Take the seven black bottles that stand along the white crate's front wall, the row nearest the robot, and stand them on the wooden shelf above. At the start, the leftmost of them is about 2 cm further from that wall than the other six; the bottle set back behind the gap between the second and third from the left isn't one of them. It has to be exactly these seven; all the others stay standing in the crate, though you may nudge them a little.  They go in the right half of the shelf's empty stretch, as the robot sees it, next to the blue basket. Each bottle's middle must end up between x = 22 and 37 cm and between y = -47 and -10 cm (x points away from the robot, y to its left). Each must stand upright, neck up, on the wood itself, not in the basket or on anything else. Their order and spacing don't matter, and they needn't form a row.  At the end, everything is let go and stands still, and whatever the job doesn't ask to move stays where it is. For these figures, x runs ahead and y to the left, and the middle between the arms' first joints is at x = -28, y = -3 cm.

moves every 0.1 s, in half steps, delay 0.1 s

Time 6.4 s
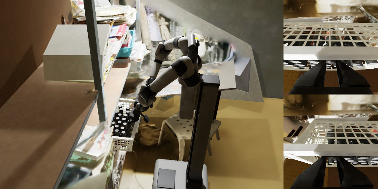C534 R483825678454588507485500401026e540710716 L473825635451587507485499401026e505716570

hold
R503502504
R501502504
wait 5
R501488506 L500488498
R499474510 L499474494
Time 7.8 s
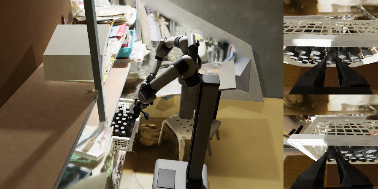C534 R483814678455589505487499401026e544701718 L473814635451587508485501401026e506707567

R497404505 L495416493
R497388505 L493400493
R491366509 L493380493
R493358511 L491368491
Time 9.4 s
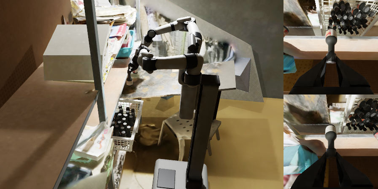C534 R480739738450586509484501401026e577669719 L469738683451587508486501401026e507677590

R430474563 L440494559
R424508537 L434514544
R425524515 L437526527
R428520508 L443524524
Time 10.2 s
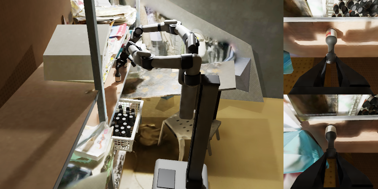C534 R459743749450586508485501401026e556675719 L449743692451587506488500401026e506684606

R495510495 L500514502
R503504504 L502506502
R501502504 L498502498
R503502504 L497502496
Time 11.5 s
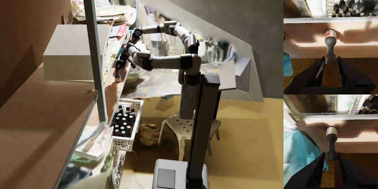C534 R459745748450586508485501401038e556677720 L449745693450587506486499401038e505685606

R496492499
R498494498
R520494495 L520498497
R543496492 L542498494
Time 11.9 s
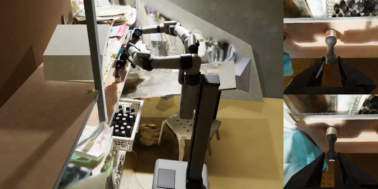C534 R460746747450586507486500401038e559676721 L450745693450586508486501401038e505684604

R582500482 L578504481
R604498477 L598506466
R595522444 L587528433496500501507
R574542421 L565550406498498500507
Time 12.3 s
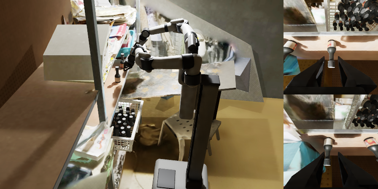C534 R478749741450586508486501401038e572673722 L469747689451586509483501401041e505682595

R547564392 L538572385
R533572388 L520576384498496498500
R521572392 L516576389
R525578389 L519578390
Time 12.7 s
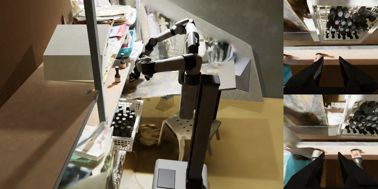C534 R484762718448585508486501401038e579673722 L476762666451587507485499401044e506682579

R529584389 L521580390499498496500
R529586381 L519580390
R525584379 L519578390
R527586379 L523580390
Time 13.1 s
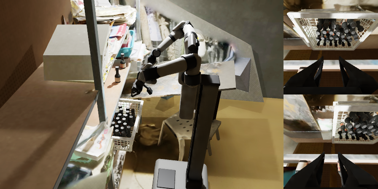C534 R489780694448585509485501401038e571680723 L480781642453588507485499401044e510684565

R527586379 L523580392499498496500
R529588377 L519582392
R518594384 L508588404
R509600392 L499596411
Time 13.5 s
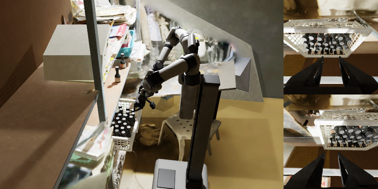C534 R492797672448585508485501401038e556693722 L484798622454589507485500401044e512690557

R486596433 L482590446
R467586466 L473582478e486564500
R456556492 L472558504e486556504
R467538497 L486542512
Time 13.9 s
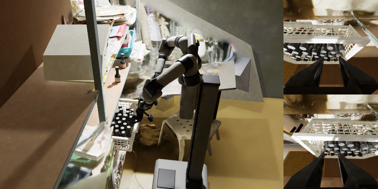C534 R487811668450586510485502401038e545705720 L478811616453588505487499401044e511697555

R485518492 L499524506
R497510494 L501508506
R499500496 L501500504
hold
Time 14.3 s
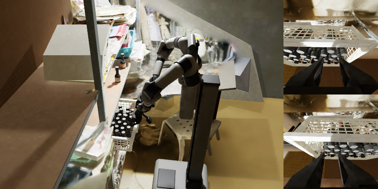C534 R486813667449586508486501401038e543708718 L478814617454589506487499401044e510701556

L501500504
hold
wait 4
R490516501 L492514501
R480530505 L484528502
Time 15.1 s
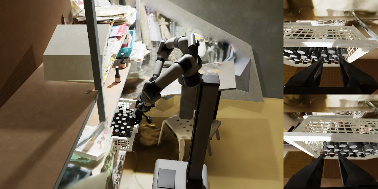C534 R485814667449586508486500401038e542709718 L477814617454589506486499401044e510703557

R473544506 L482542503
R474550504 L485548506
R478546501 L487542506
R484538498 L491534505
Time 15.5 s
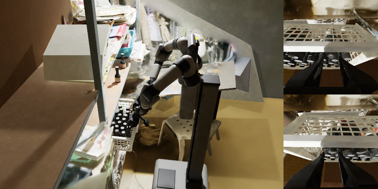C534 R479823669449586508485501401038e540715716 L472822617454588505486499401044e509708559

R492524497 L497522505
R493512497 L500514502
R498504498500498500462 L502506502502500498460
R498502500500500500462 L502504500500500498460
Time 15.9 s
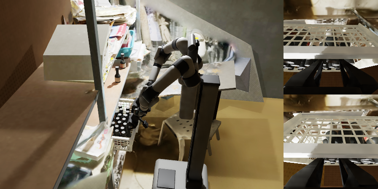C534 R477826668449586508485500401027e539718714 L471825618454589506486499401030e508711560

R500500500500500500474 L502502498500500498470
R500500500500500500475 L502502498500500498474
R500500500500500500475 L502502498500498498474
L502502498500498500474
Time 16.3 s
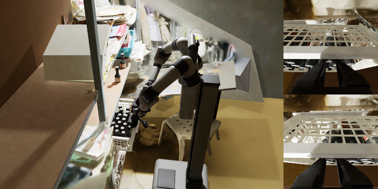C534 R477826668449586508485500401026e539718714 L471825618455589506485500401026e508711560

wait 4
R501488504 L499488496
R501474508 L497474494
R501454508 L495454493
R497440510 L484438490
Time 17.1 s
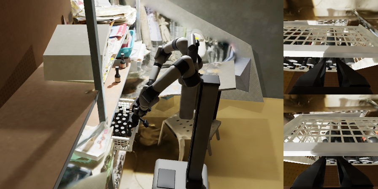C534 R478823668450586506485499401026e540715716 L472821618455589508486501401026e509708559

R495430509 L488432490
R501430510 L491430491
R501414510 L493414493
R501398510 L491398493
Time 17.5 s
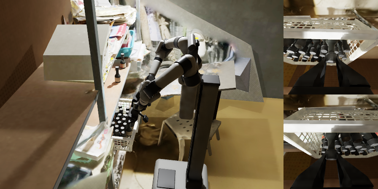C534 R478808668450586506486498401026e543704718 L472808618456589507486501401026e511697556

R498376512 L489376495
R496364515 L486362498
R494366543 L487360522
R492370570505502505490 L488368544
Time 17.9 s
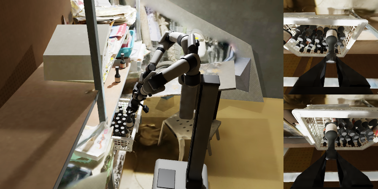C534 R479784669451587506487499401026e553689721 L471785618456589506487501401026e517682553

R498390599 L497384575499502506490
R499398607 L503398591499502506490
R499404609 L507410602
R500406615 L507410608501504504490
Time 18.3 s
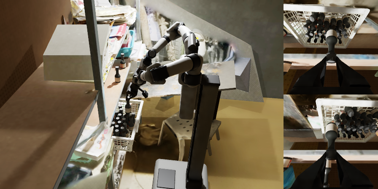C534 R480763691451587507487500401026e570675722 L471762638454588507488501401026e517673559

R501406617 L507412606499504504490
R502406615 L507412602499504504490
R496410612 L499416603
R490414613 L495418606499502504490
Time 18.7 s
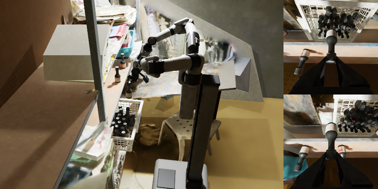C534 R480748711451587507486500401026e578670721 L472747656453588508487501401026e513671569

R469434606 L478438598
R453452594 L463454594499504504490
R432484564 L443484569
R426516537 L437506551
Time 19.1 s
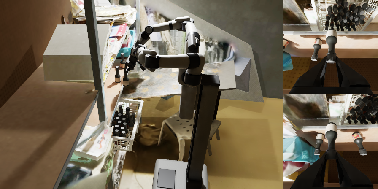C534 R472736731448585510483501401026e574670721 L464737674451587508486501401026e509672583

R428532516 L436520533
R433526512 L439518527
R446522506 L455518523
R456524502 L464518517
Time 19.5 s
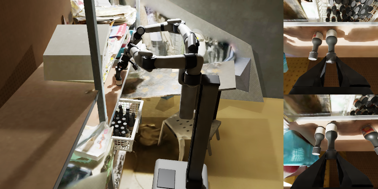C534 R458741735449585509484501401026e562674721 L451741678451587506487500401026e506677591

R476528499 L481520511
R488524498 L491516507
R494512499 L499508504
R494500503 L503502506
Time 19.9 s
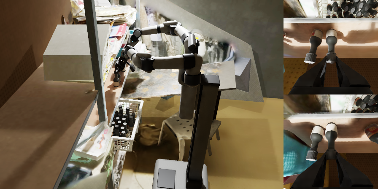C534 R456745735450586508485500401026e557677721 L448744679451587507487500401026e505680593

L503504504
L503504504
L500502502
L503504504
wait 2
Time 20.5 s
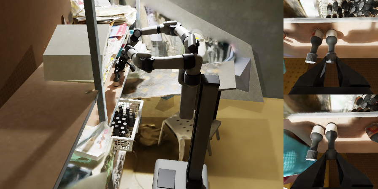C534 R455745735450586508485501401026e557677721 L448744679450587507486500401026e505680593

hold
R500500500500500500514 L502502500500500500514
R500500500500500500514 L500502500500500500513
R500500500500500500513 L500502498500500500512
L498496500
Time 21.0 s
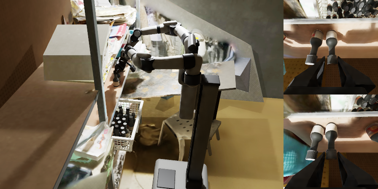C534 R455745735449586508485501401038e557677721 L449746679451587507486500401037e505680593

L498494500
L496494499
L498494498
R522500497 L520496495
R544498494 L542496494
R586506482 L576500481
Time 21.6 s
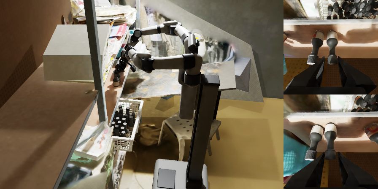C534 R459747733450586506487500401038e561676721 L453745680451587509485501401037e506679591

R606500479 L596506464
R598520448 L585530429
R578542424500502500500 L561552404
R554566395 L532572384
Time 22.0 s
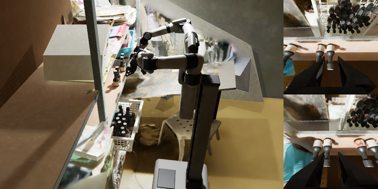C534 R478754720450586507486500401038e575673722 L472753666451587508484500401037e509675578

R539574391499500496500 L514574385
R529574393 L510574389
R531580389 L512580389
R536588382497500492500 L515580391
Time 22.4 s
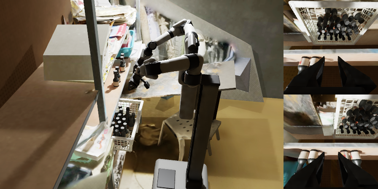C534 R482766701449586508486501401038e574675722 L474767646450586507485499401037e512676566

R534586384499500492500 L515580391
R532584382 L515580391
R535586380497498494500 L515580391
R533586380497498494500 L515580393
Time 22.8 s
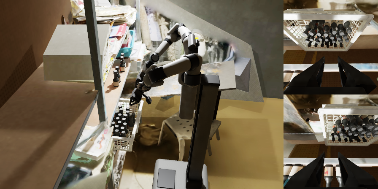C534 R487782679451587508485500401038e562684723 L477783625450586507485500401037e516680556

R534588382 L515584393
R526594387 L500590401
R520602396499498494500 L491596410e503562463
R495598440 L474588447e491572479
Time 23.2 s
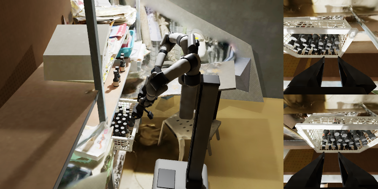C534 R490802657453588507485500401038e546701719 L477802604449586507485500401037e517689550

R481588468 L468582474
R469560496 L470558502
R474540500 L480540515
R493520493 L495522511
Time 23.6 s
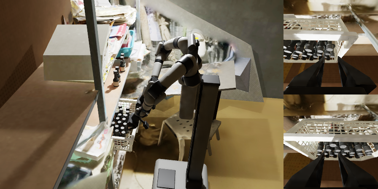C534 R485813656453588508485501401038e539711716 L471812602450586507487500401037e515697549

R499508494 L501510506
hold
hold
hold
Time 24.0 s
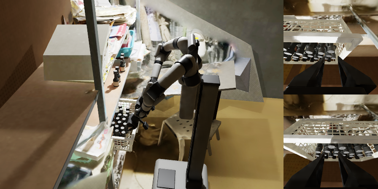C534 R485814655453588507485500401038e538713715 L471813603450586507486500401037e514699550

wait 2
R494514499 L490514501
R486528500 L480528503
R480540501 L474542504
R480544499 L475548508
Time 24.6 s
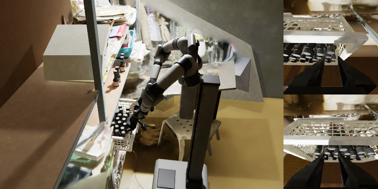C534 R482818656453588508485501401038e537716713 L467818603450586507486500401037e513702552

R484540498 L479542507
R488532498 L483534508
R493520497 L491520505
R493510497 L494512503
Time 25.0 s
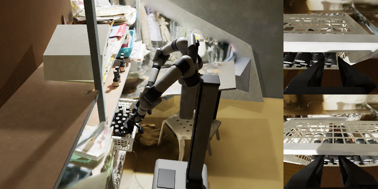C534 R479825656453588508485501401038e535721711 L463825604450586507486500401037e511708555

R500506498500498498462 L498504502500500500462
R502504498500498498462 L500502502500500500462
R504502501500500500474 L500500500500500500474
R504502501500500500474 L500500500500500500475
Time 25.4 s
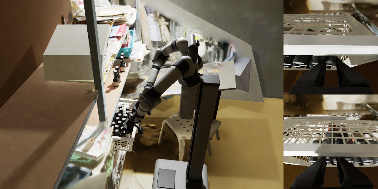C534 R478825656453588507485500401027e535721711 L463825604450587507486500401026e510709555

R502502502500500500475 L500500500500500500475
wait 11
R501488504 L499486496
R499474506 L499472494
R497454508 L499454490
R493440511 L492440485
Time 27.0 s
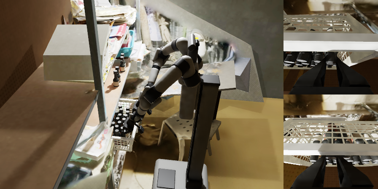C534 R479821656454589506486499401026e536718712 L463820605451587509484501401026e512704554

R491430507 L498434484
R493426507 L500432488
R491408505 L502414488
R491392505 L500398486
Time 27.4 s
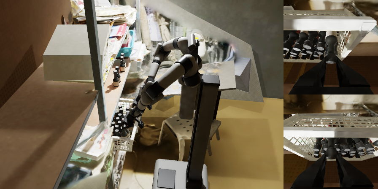C534 R480809656454589506486499401026e539709715 L464808605451587509484501401026e515694550

R489372508 L500378488
R489360508 L499366490
R487358534 L503366518
R484366561503502506490 L500372544
